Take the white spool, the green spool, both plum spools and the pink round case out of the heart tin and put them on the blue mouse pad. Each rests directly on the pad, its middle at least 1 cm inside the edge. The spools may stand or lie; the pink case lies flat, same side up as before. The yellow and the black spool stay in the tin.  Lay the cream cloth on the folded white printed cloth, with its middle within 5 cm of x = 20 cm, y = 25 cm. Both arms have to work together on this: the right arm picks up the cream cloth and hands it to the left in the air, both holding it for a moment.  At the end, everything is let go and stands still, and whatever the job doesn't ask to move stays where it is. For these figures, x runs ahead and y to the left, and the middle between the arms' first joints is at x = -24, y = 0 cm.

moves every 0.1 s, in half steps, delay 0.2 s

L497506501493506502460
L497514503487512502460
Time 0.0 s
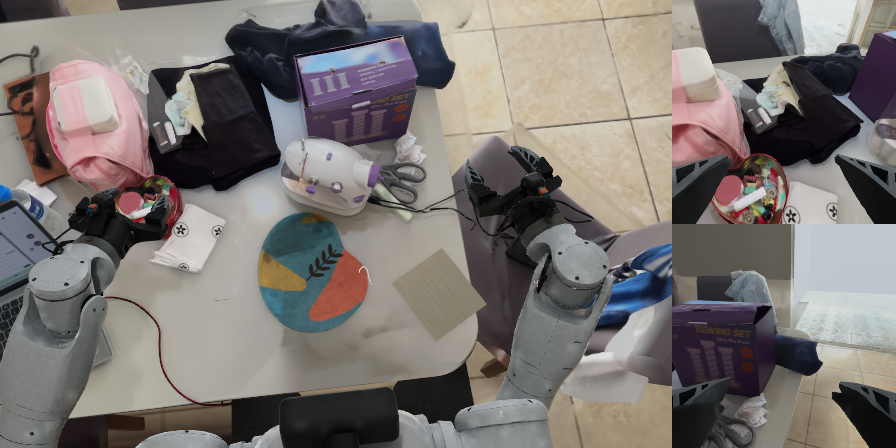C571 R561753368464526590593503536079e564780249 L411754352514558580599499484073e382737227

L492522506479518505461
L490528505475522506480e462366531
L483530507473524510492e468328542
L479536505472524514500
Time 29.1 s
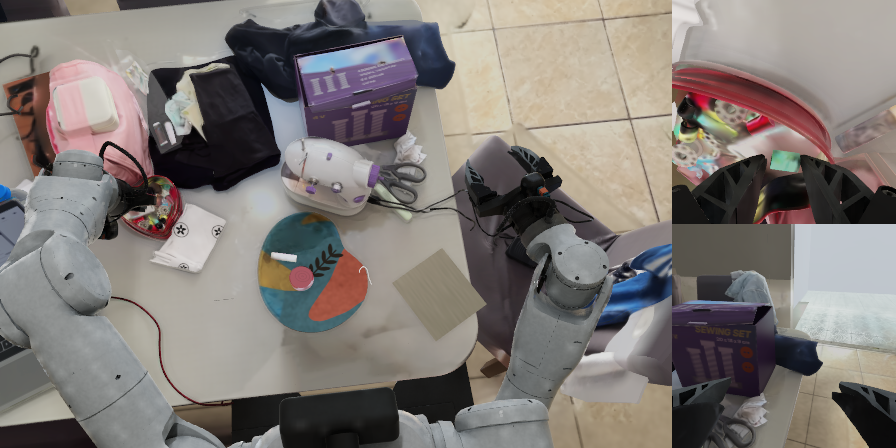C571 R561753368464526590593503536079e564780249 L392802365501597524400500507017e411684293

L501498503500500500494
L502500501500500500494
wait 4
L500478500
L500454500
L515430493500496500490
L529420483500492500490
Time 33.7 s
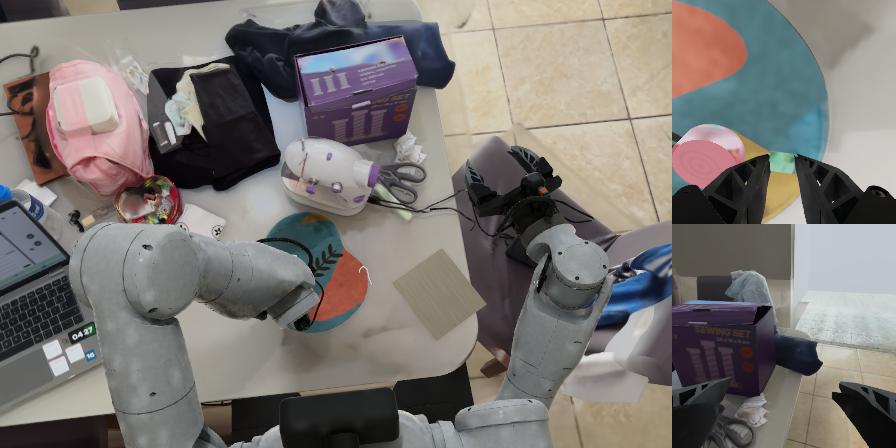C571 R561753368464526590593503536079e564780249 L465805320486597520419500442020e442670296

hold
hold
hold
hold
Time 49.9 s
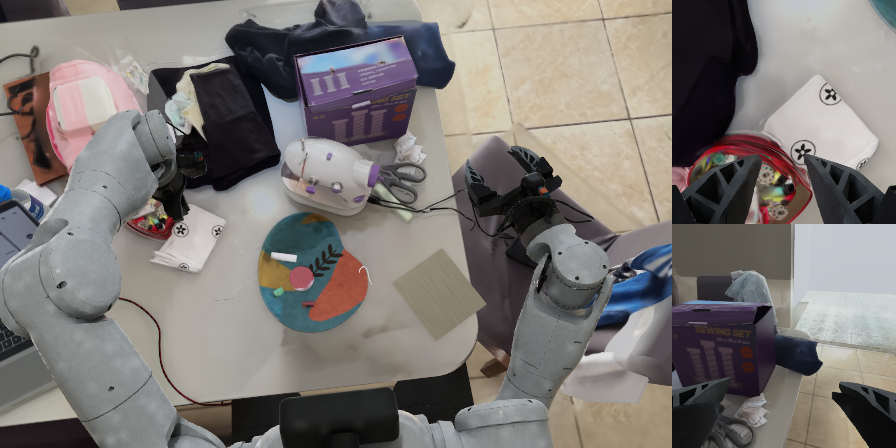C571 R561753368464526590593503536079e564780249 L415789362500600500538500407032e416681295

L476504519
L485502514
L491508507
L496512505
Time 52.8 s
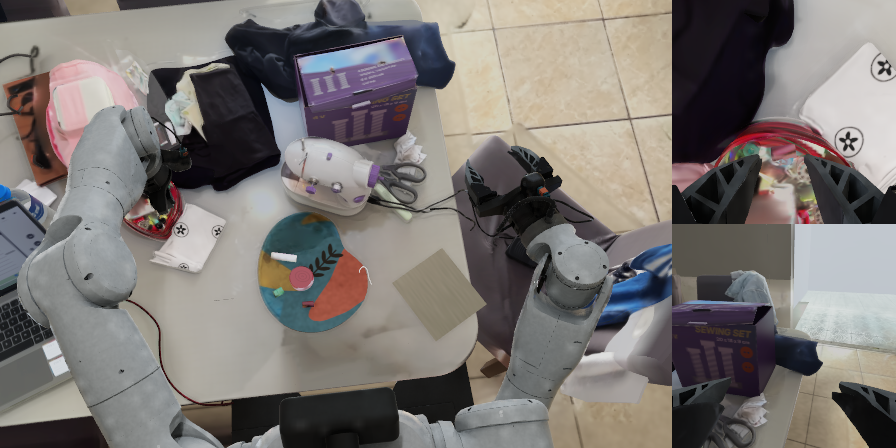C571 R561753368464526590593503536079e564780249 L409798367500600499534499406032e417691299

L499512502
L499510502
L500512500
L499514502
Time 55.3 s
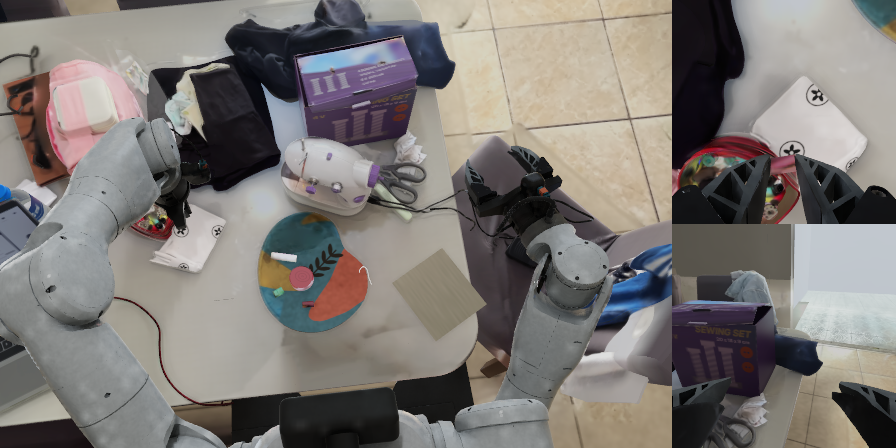C571 R561753368464526590593503536079e564780249 L423788355500600500533500406017e415676291

L560504449
L537502466
L537500466
L545502461
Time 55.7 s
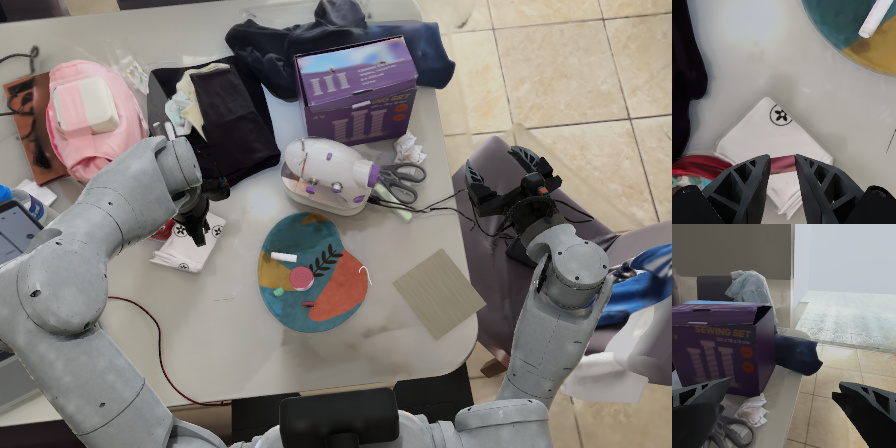C571 R561753368464526590593503536079e564780249 L431788348500600500533500406017e415672289

L560504451
L537502466
L537500466
L546502459
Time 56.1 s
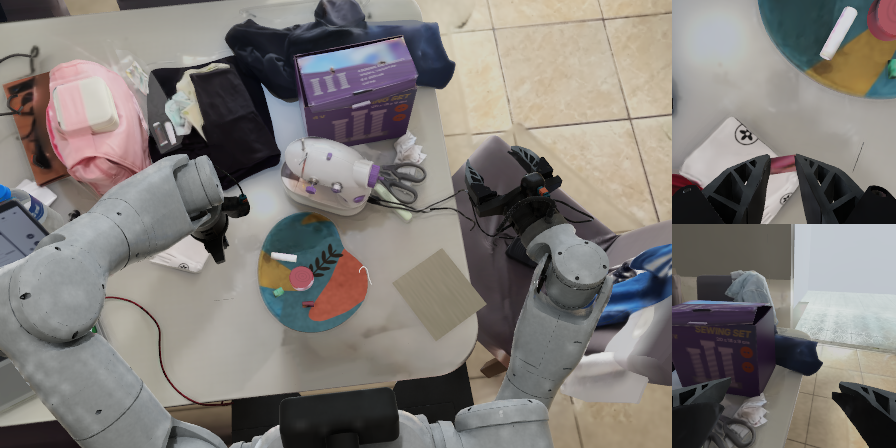C571 R561753368464526590593503536079e564780249 L440789340500600500533500406017e415670287

L558504448
L537502466
L537502466
L545502461
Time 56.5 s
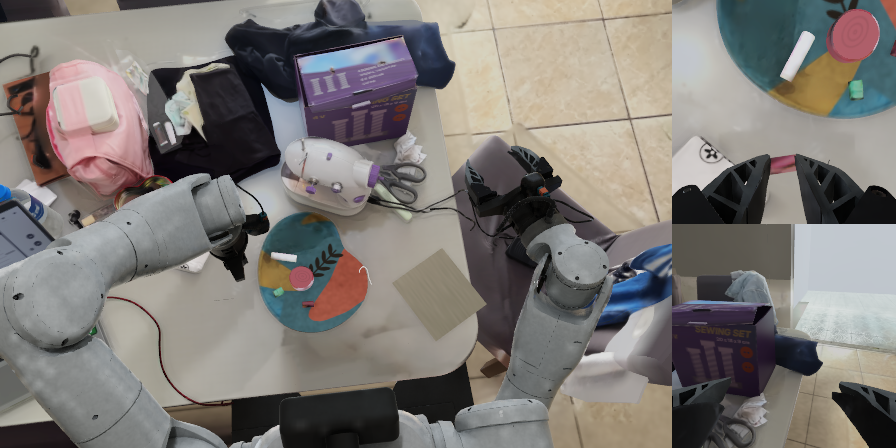C571 R561753368464526590593503536079e564780249 L449790332501600500534500406017e416668286

L558504448
L537502466
L537504466
L544508458
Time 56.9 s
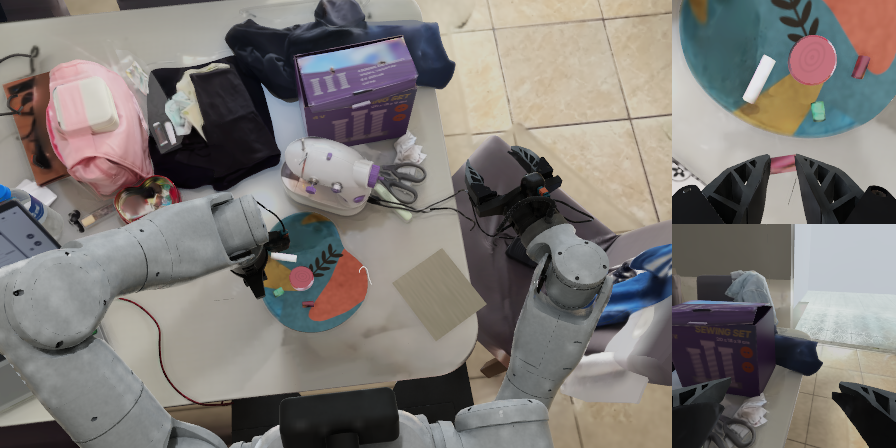C571 R561753368464526590593503536079e564780249 L458790325501600500534500406017e417668287

L557512446
L536510464e532492511
L521526476e534500518
L513538486
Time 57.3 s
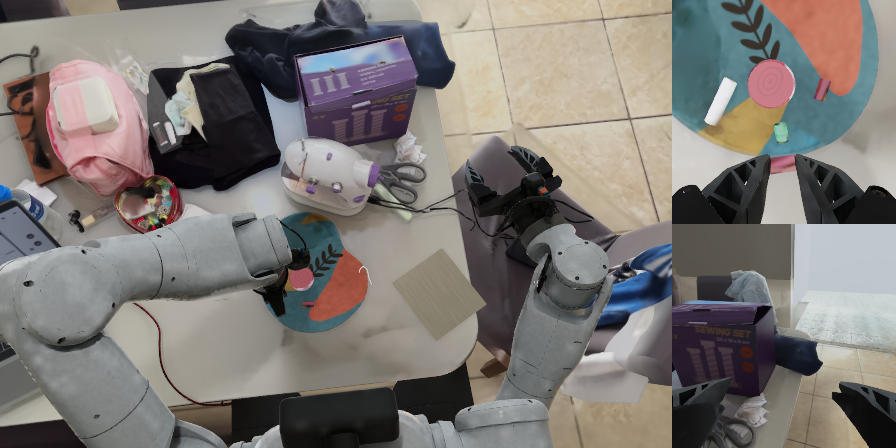C571 R561753368464526590593503536079e564780249 L467792317501600500534500406017e420668289

L514542479
L513534481
L512526485
L508516490
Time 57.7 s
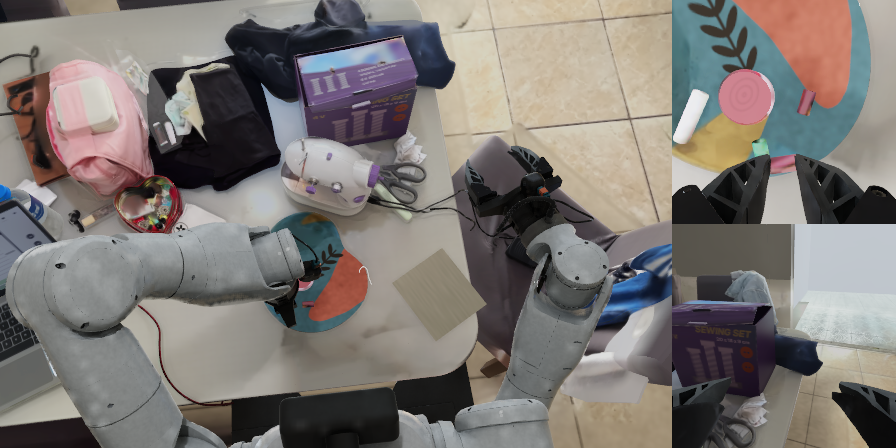C571 R561753368464526590593503536079e564780249 L469798315500600501534501406017e425670293

L504514495
L501516498
L501518498
L499518497
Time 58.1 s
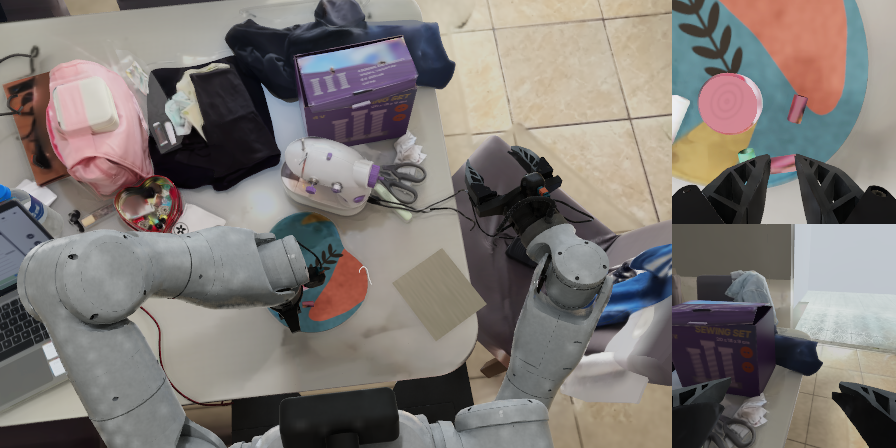C571 R561753368464526590593503536079e564780249 L471801314501600500534500406017e426673295

L496518499
L496518499
L498512499
L498506499499500502514
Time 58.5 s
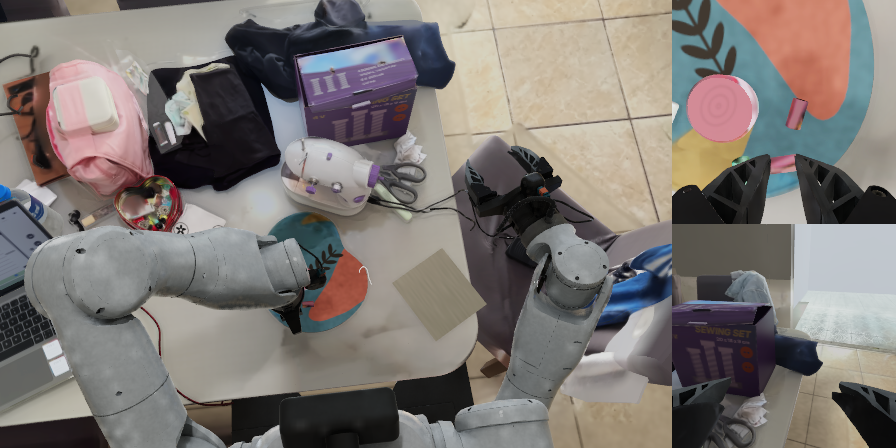C571 R561753368464526590593503536079e564780249 L471805314501600500534500406017e427675296

L498502499499500502513
L498502499499500502509
hold
hold
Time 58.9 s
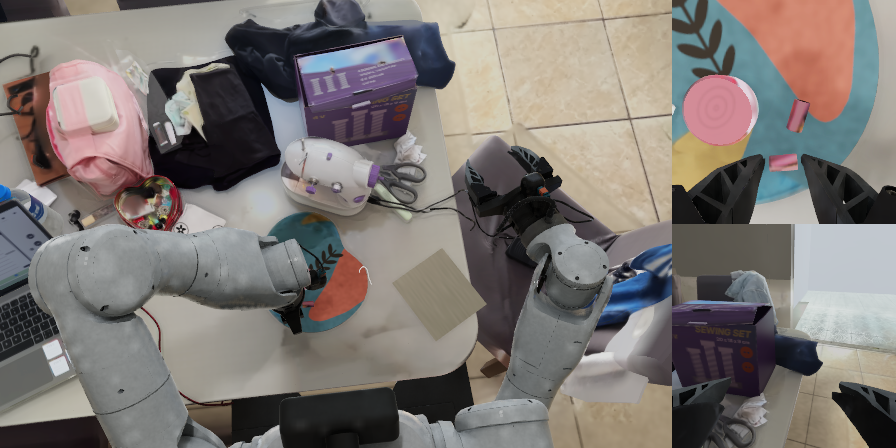C571 R561753368464526590593503536079e564780249 L471805314500600500534500406028e427675297

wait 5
R497506490496492499460 L498490499
R494512481492486497460 L498480499
R496520469487478493471 L500468500
R491526459486470493490 L504460501
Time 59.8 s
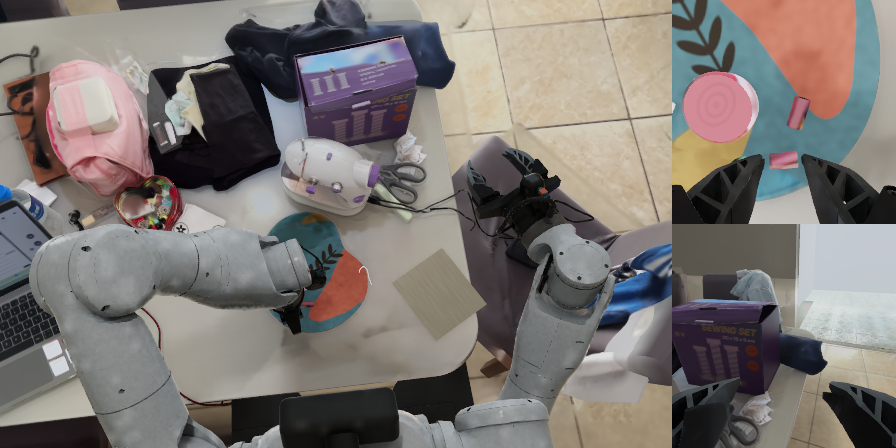C571 R560754366460528587591503541046e568778248 L470804313499600500534500406028e427674296

R494530456484470490500 L506450502
R494530458484470490500 L506442502
R492528457485468488500 L505446504505502493500
R494530456486468487500 L507454505508502488500
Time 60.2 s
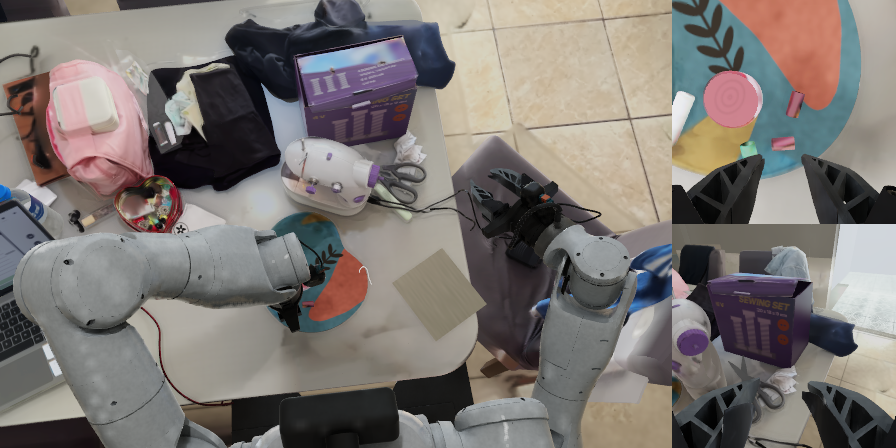C571 R557759358443539573580504560037e580774246 L470795313499600499534500406028e425669291

R492530455486468487500 L508460503508502484522
R490530456488468487500 L506464502508504482522
R490530456488466485500e571440491 L503464503510504482513
R491530454488466485500e575432492 L504462501510504482500
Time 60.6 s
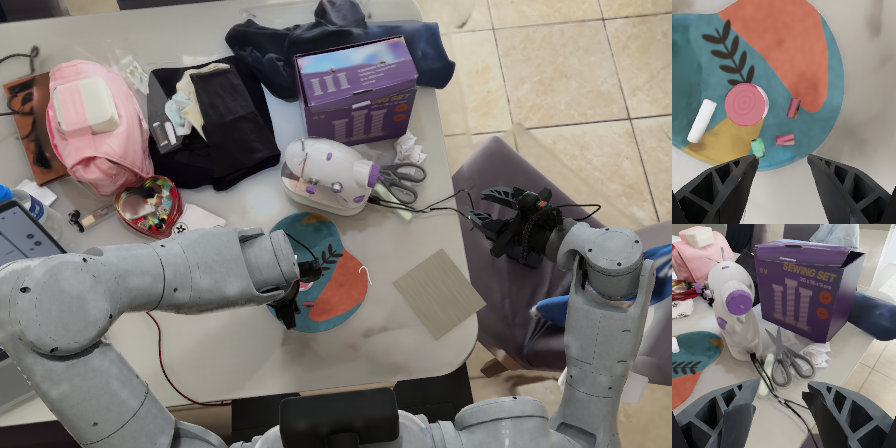C571 R555764348432550554564504577037e592766245 L472787315509599505532502405048e418664284

R495534454488468481500 L506460502508504482500
R491534452490468482500 L507460505508502482500
R491530454493466483500 L507462505508502482500
R491530454493466483500e551430507 L506464502508504482500
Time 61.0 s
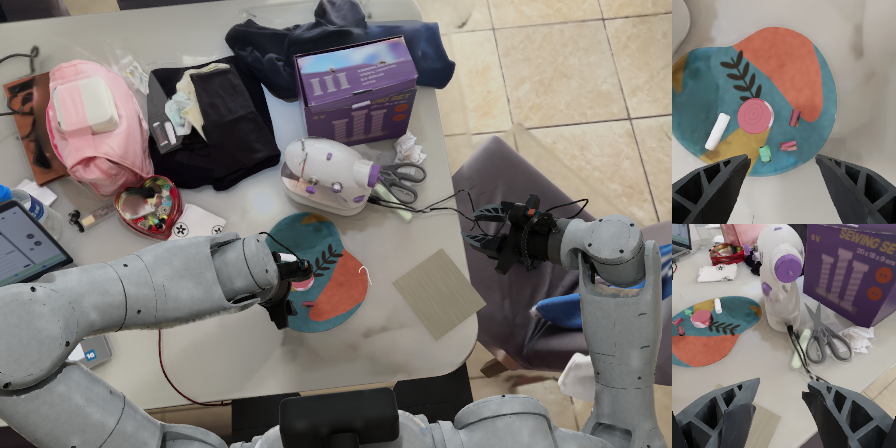C571 R552771338428562530541504591037e605753245 L473778315523597512530505405050e408663274

R492528457493468483500e552420508 L506464502508502482500
R494534451493468478500 L505464504508502482500
R491532452496466482500 L505464504508504482500
R489528454498466482500e529436519 L505464504508502482500
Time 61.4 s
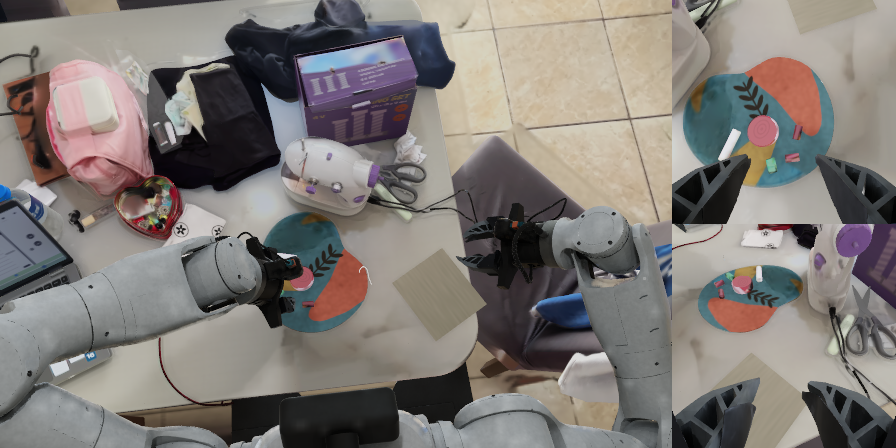C571 R550775330430570514522503597037e612742247 L474772316534593517528507404050e401665266

R490526456498466482500e529426519 L506466502508502482500
R492530451498466480500 L508466503509502480500
R490530450500466481500 L508464503507502479500
R489528452502466482500e515438524 L506464502507502481500
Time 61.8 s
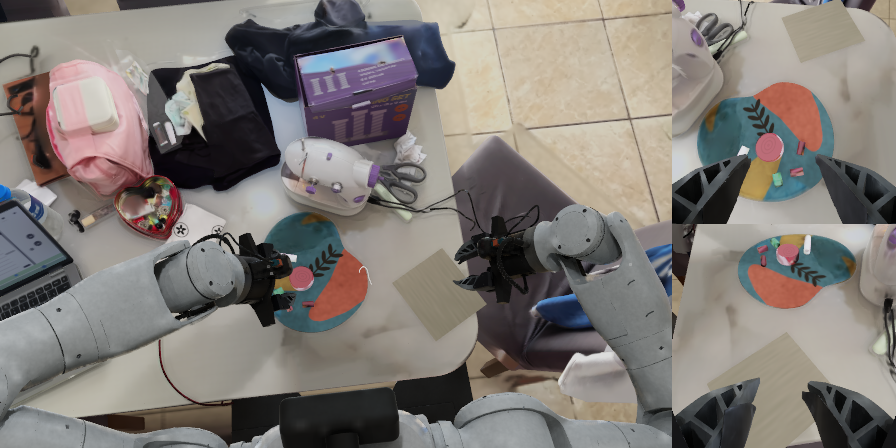C571 R548781321438579497498502600037e616731251 L475765317546586522528509404050e394668258

R491526454504466482500e514430528 L505464504508502482500
R492528451502464482500 L506464502507502481500
R490528450504466482500 L508464503507502481500
R491526452506466483500 L507464505507502479500
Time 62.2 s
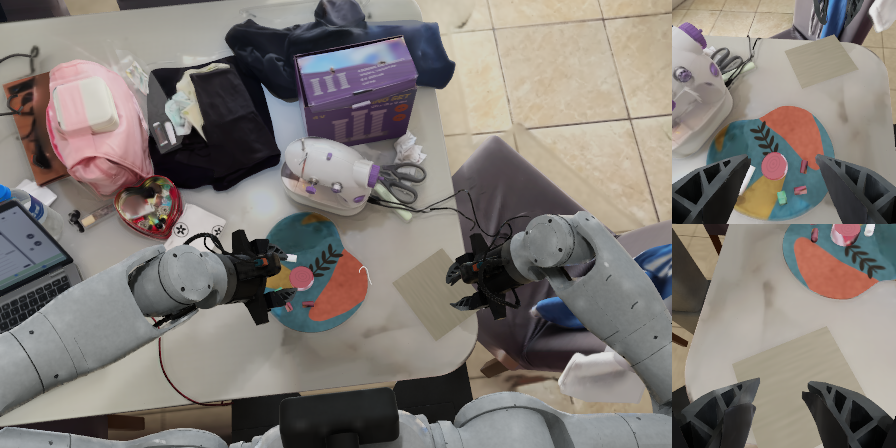C571 R546786312450586486475501597037e618720255 L476758318557578525528510404050e388674250

R489526454508466484500 L505466504507502481500e474542470
R492526455508466484500 L505468504506502483500
R496516469503478491500 L503478503503502491500
R500520477503482492500 L502486501503500492500
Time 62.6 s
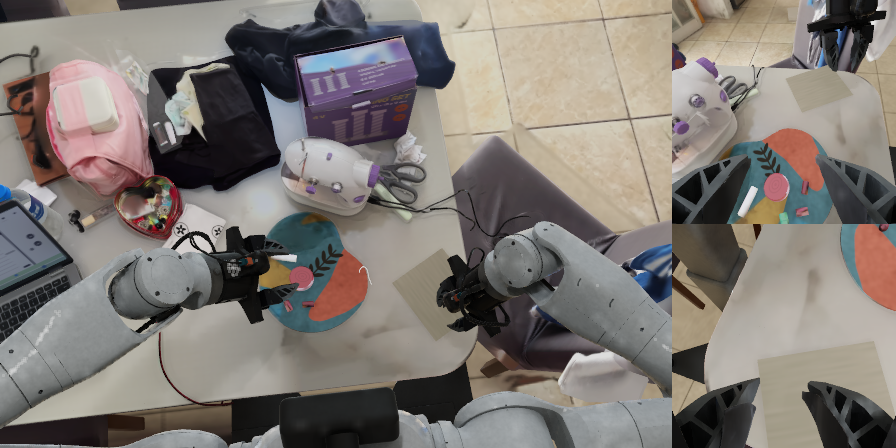C571 R544791304464592482453499588037e618709261 L477752319567569527528511405050e383680245

R498524480505484493500 L502486501503500492500
R498524476503484492500 L504486499503502492500
R499514485501490496500e490476524 L503490499
R499514491499494497500 L502494501
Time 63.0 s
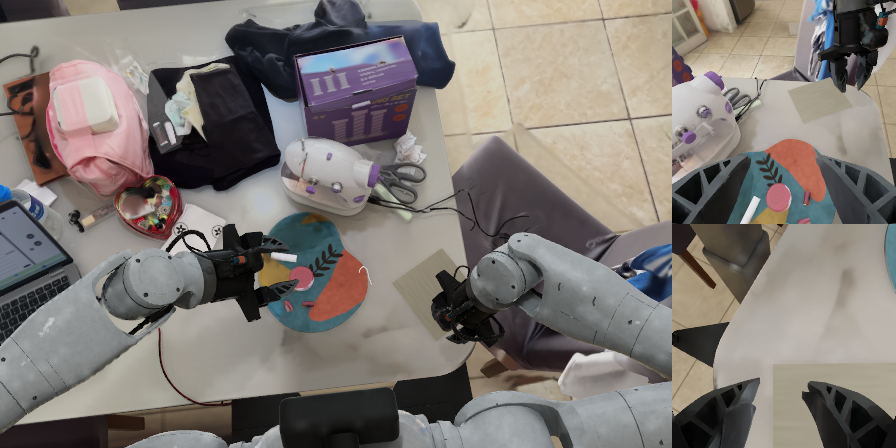C571 R543795300471594481444499583037e617701267 L477749319570566528528511405050e382683243

R499514496 L502494501501500498500
R502514494e498504506 L502494501
R501514496e501508503 L502494501501500496500
R499514497 L502494501
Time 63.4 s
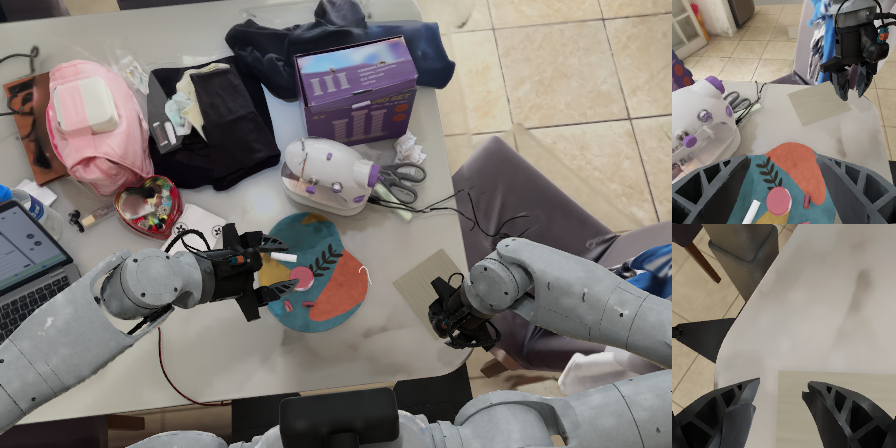C571 R543798299472594480441500581037e615698270 L477748319570565528528511405050e381684242

R501514498 L501496498
R501512498 L501496498
R500506500
hold
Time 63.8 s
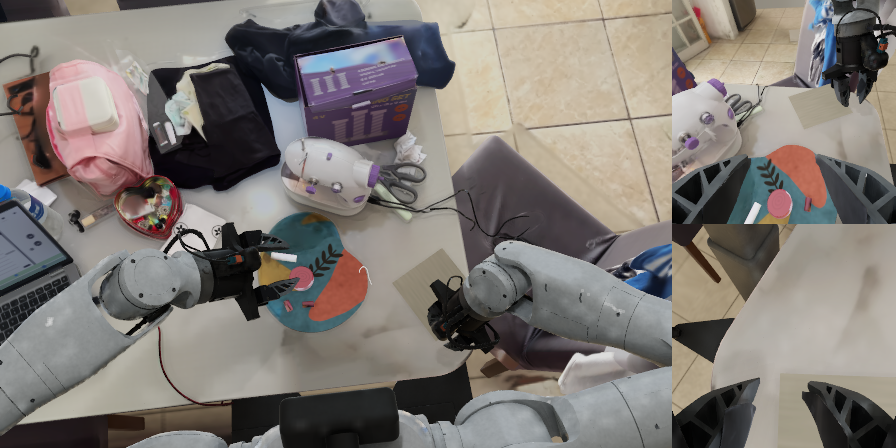C571 R543800298472594480442500581037e615698271 L477748319571564529529511405050e381685242

hold
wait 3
R502506501
R500510500
R501512498
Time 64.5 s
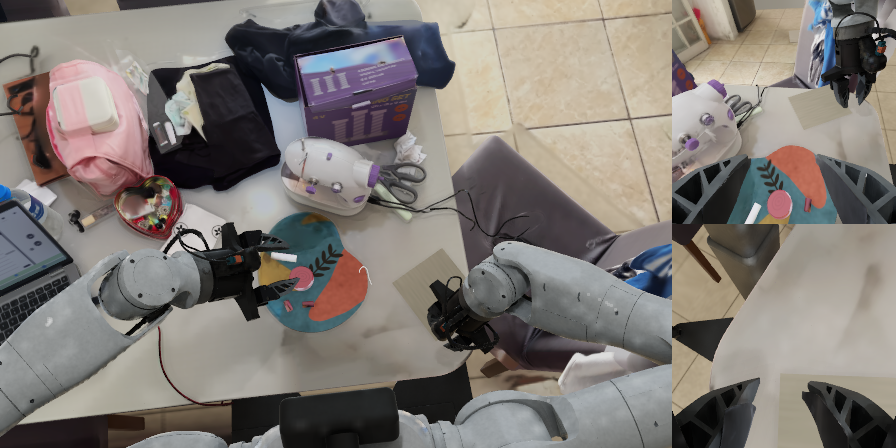C571 R543801299472594480442500581037e614698272 L477747319571564529528511405050e381685242

R501512498
R503512499
R503512499
R500512500
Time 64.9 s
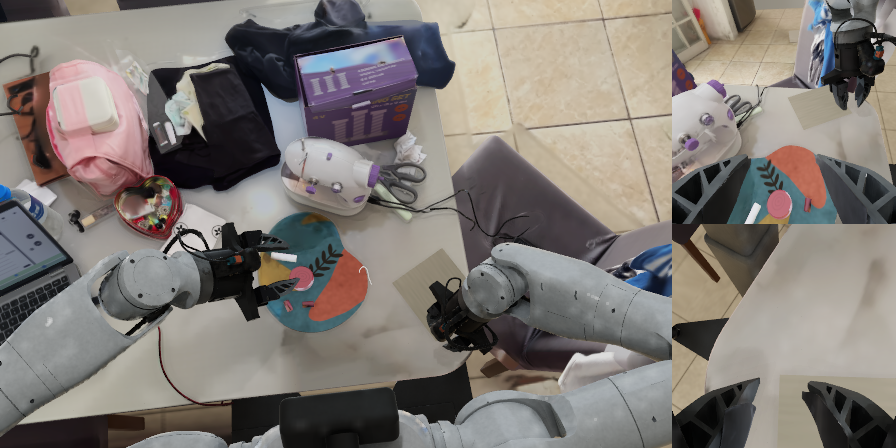C571 R543803298472594480442500581037e614698274 L477747319571564529528511405050e381685242

R500512500
R501510498
R501508498
R500506500
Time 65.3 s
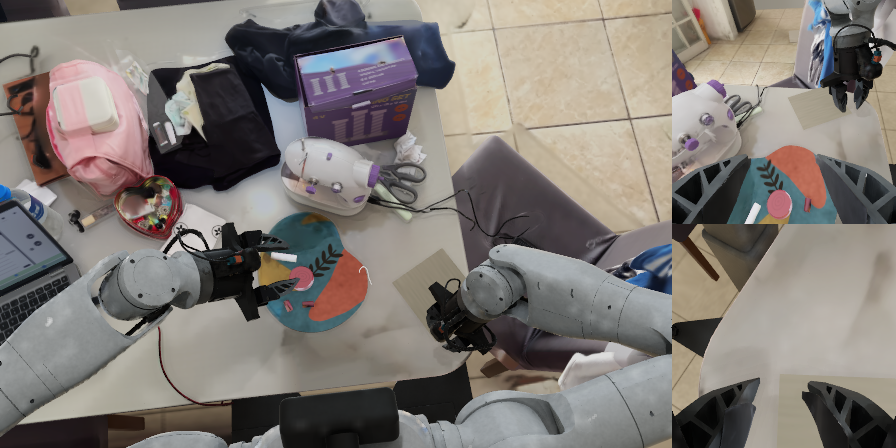C571 R543805298472594480442500581037e613697276 L477747319571564529528511405050e381685242

R500508500
R500500500
R500500500
hold
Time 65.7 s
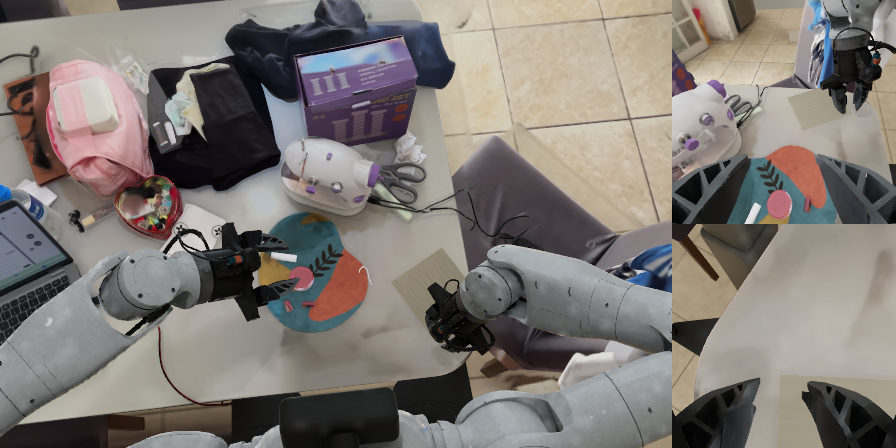C571 R543806299472594480441500581036e613697277 L477747319571564529528511405050e381685242

hold
R502502501500500500464
R502502501500500500464
R503502499500500500478
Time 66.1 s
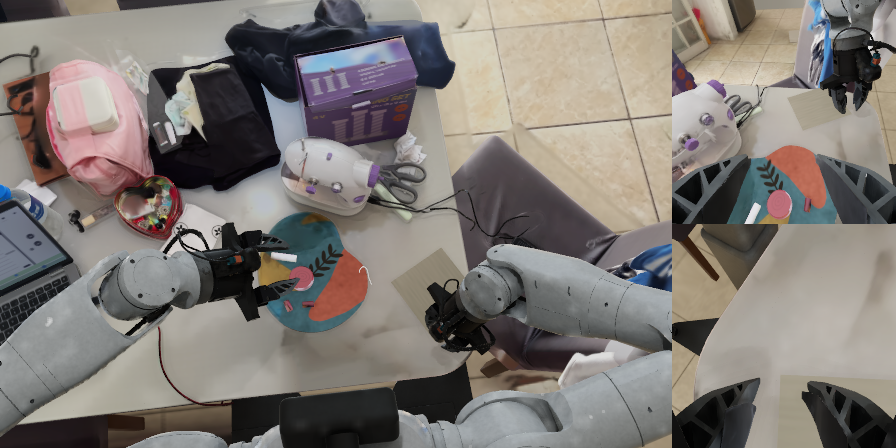C571 R542806299472594480441500581015e612697277 L477747319571564529528511405050e381685242

R503502499500500500493
R503502499500500500493
R501500498500500500493
hold
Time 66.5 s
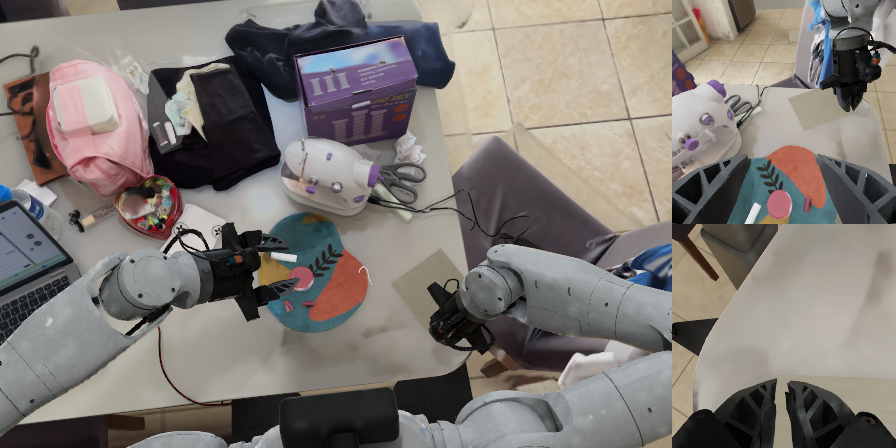C571 R542806299472594480441500581008e612697277 L477747319571564529528511405050e381685242

hold
hold
hold
hold
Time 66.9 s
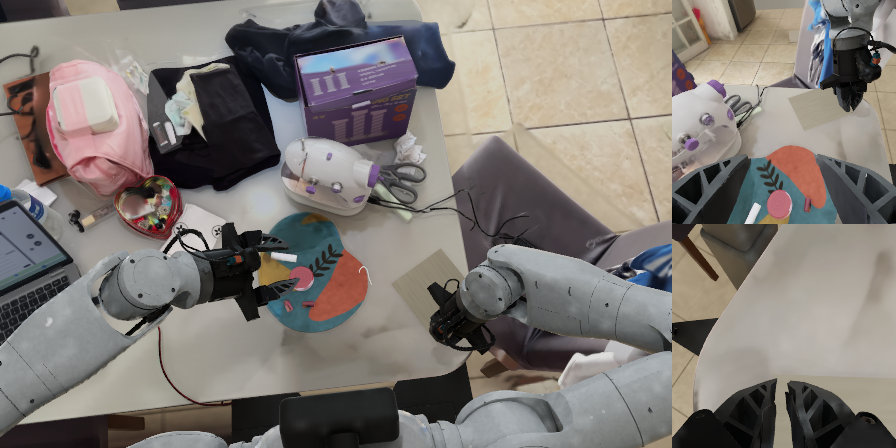C571 R542806299471594480441499581008e613697276 L477747319571564529528511405050e381685242

hold
R496478505496502505493
R492454510493504508493
R483422526492506516493
R476400532490506522493
R475390540490508524493
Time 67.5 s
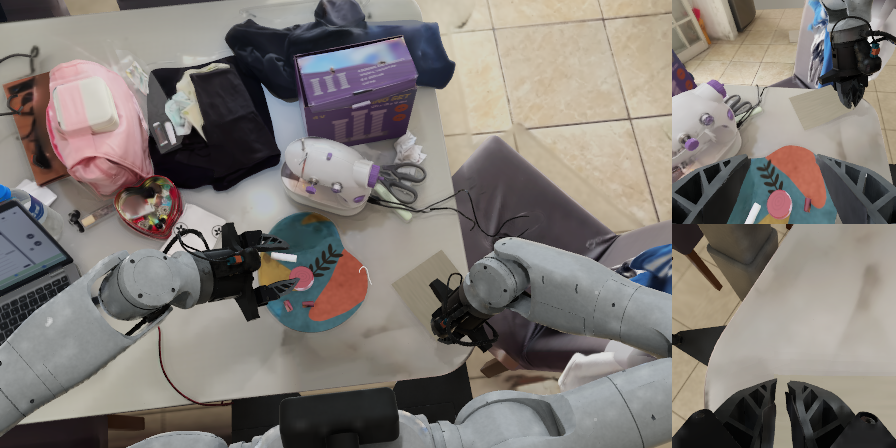C571 R541798299466590474443502582008e614698273 L477747319571564529528511405050e381685242

R477388541490508524493
R478388539490508524493
R476390538490508524493
R458402541492508523493
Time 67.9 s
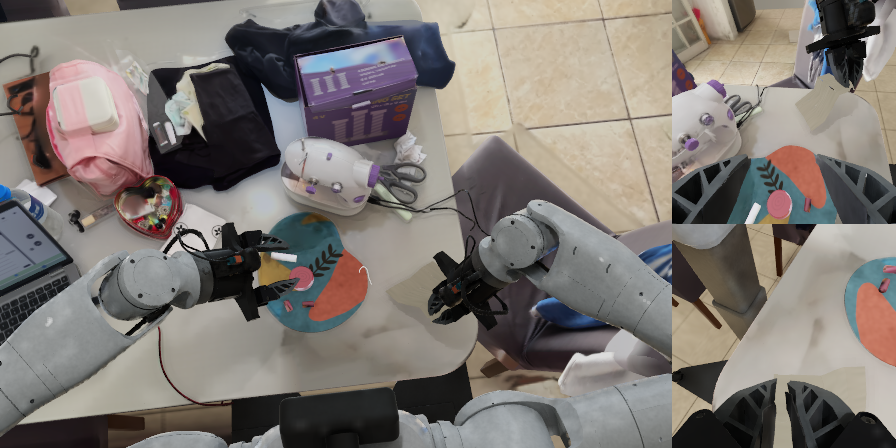C571 R536775305450580467448502585008e615697270 L477747319571564529528511405050e381685242

R441414541493508521493
R436444533493504513493
R438470527498502506493
R437480523
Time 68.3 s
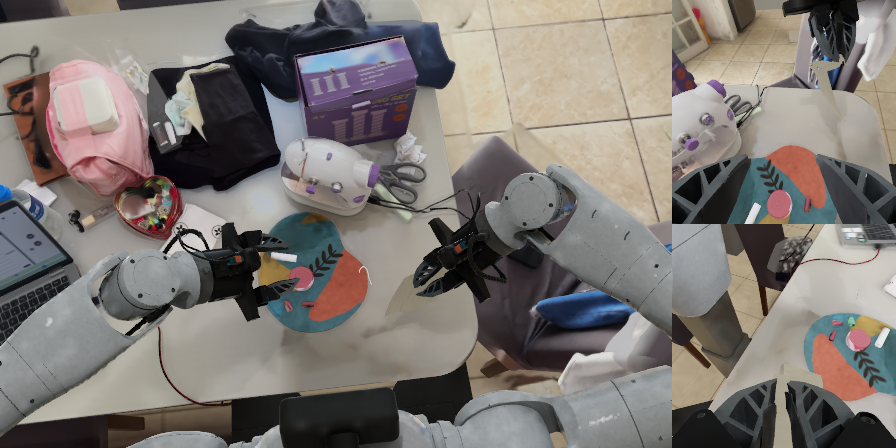C571 R524757313436569466453500588008e611690275 L477747319571564529528511405050e381685242

R460488511
R457492513499500502493
R441490518497504503493
R431490521497502503493
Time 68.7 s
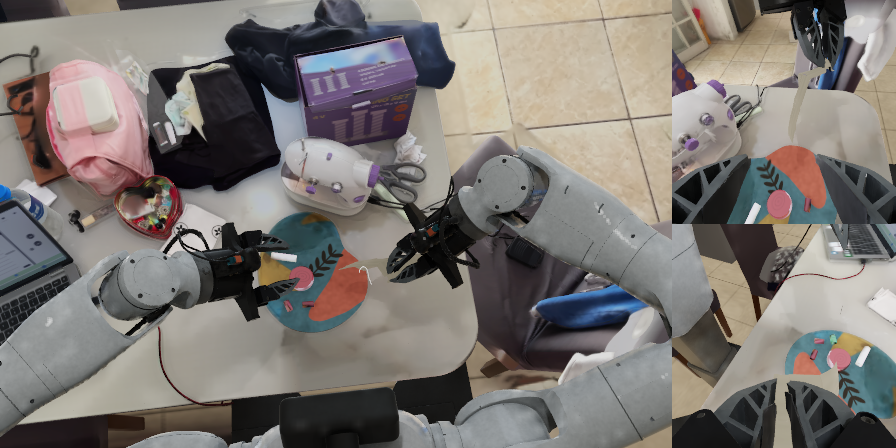C571 R515755316435568466454500589008e605684282 L477747319571564529528511405050e381685242

R458494511
R463496510
R455492514501500503493
R454492511501500503493
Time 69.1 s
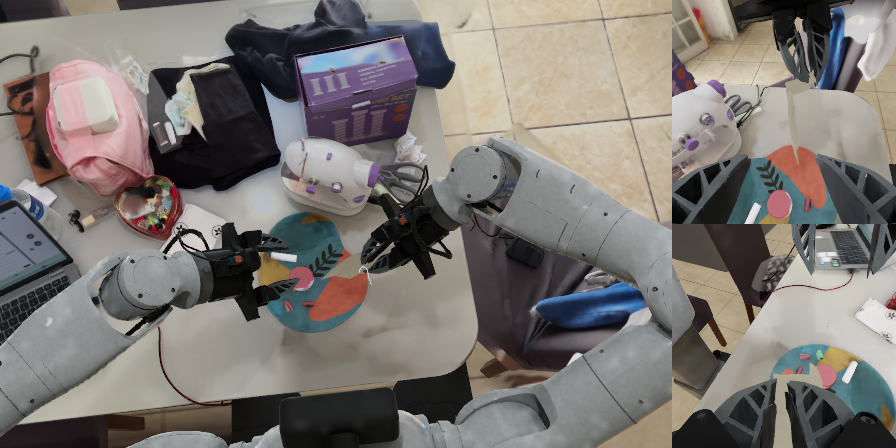C571 R505753320433566466456501590008e599681289 L477747319571564529528511405050e381685242

R463494508
R472496507499500502493
R482496504
R484496503
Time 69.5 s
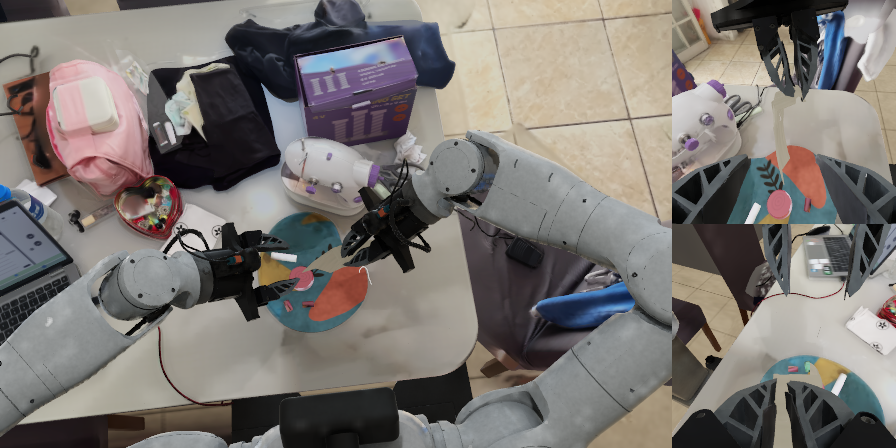C571 R497752322432566467456500590008e594679293 L477747319571564529528511405050e381685242

R483496505
R484498503499500502493
R486498504
R486496504
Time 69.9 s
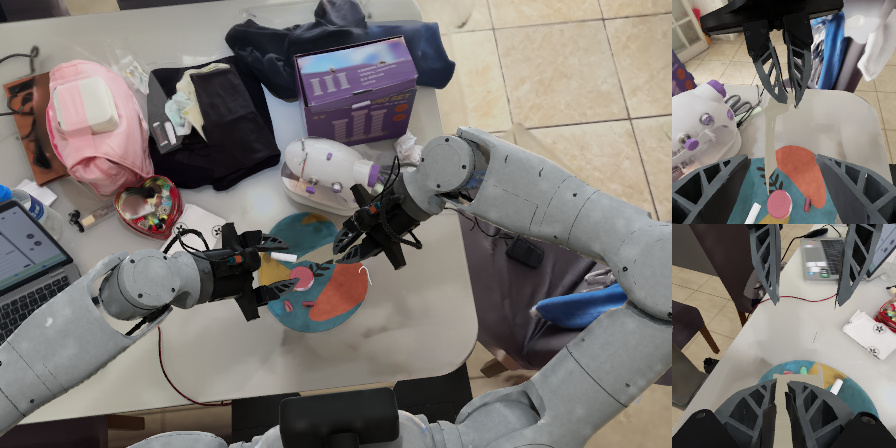C571 R495752323432565467456500590008e592679295 L477747319571564529528511405050e381685242

R486496504
R487496502
R491496501
R496498501
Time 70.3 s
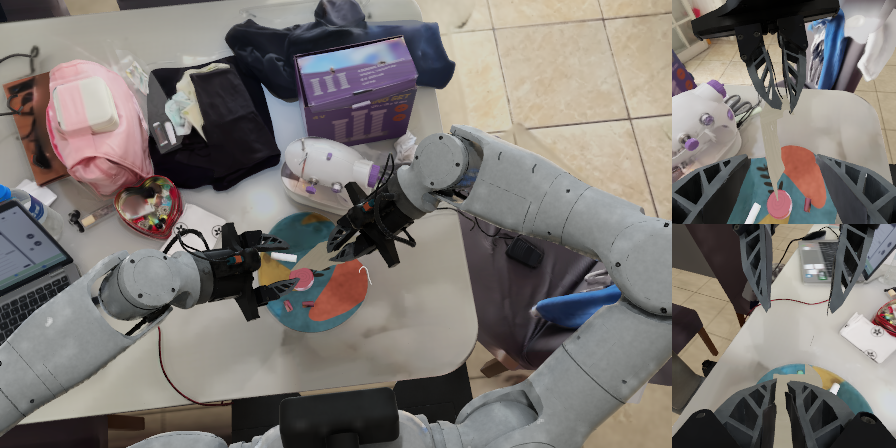C571 R492752324432565467456500590008e591679296 L477747319571564529528511405050e381685242

Re506508500
Re506508500
hold
hold
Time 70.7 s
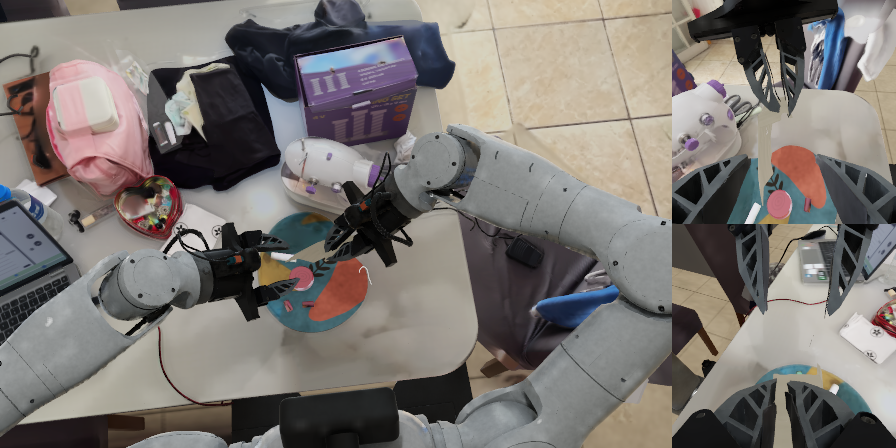C571 R492752324432565467456500590008e590679297 L477747319571564529528511405050e381685242

hold
hold
hold
hold
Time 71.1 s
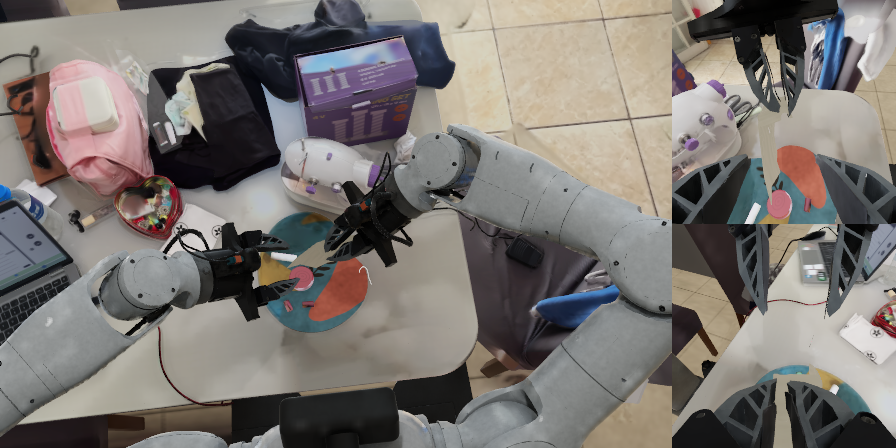C571 R492752324432565467456500590008e591680297 L477747319571564529528511405050e381685242

hold
hold
hold
hold
